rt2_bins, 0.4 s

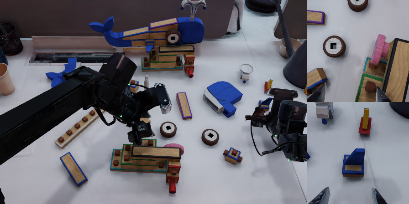R 528 -368 40, 84 -14 -52, -16 -99 1, 45. L 405 11 139, 18 -53 -83, -97 -23 -6, 54. Camera 6 2 707, 64 0 -77, 1 -100 1

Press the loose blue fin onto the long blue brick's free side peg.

0 138 126 121 128 129 127 123 159 148 129 114 121 160 102
